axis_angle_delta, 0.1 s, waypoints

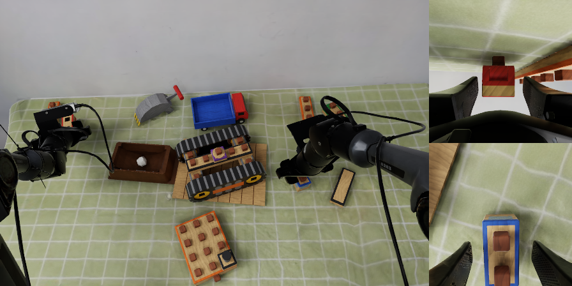R 357 -167 32, 16 6 -98, 34 -94 0, 58. L 509 442 34, 83 24 -51, -28 96 0, 57. Camera 13 -3 711, 54 5 -84, 1 -100 -5

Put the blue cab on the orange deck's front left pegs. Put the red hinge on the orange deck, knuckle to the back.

right position: 0.0 0.0 -0.9; rotation: 0.19 -0.39 -0.90 0.4; gripper: 5.8
left position: 0.8 0.1 -0.2; rotation: -0.79 0.32 0.53 0.3; gripper: 5.7
